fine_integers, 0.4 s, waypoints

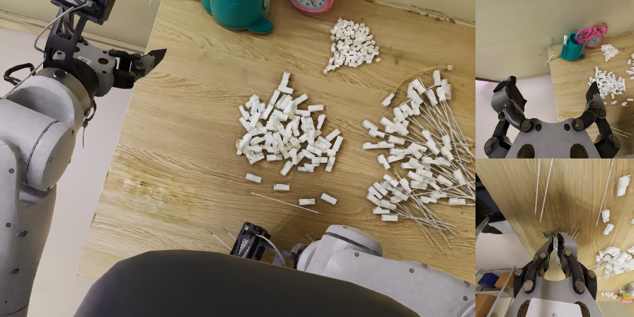R 219 -88 51, 1 10 -100, 99 -17 0, 7. L 455 247 243, 80 -10 -59, -14 -99 -2, 121. Camera 188 11 1041, 17 4 -98, 25 -97 0
21858,-8847,5062,-23510,-19821,-1104,735,45532,24726,24253,27551,-2111,14019,12060

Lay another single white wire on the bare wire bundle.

20841,379,4010,-25574,-17125,-1244,808,45532,24726,24253,27551,-2111,14019,12060
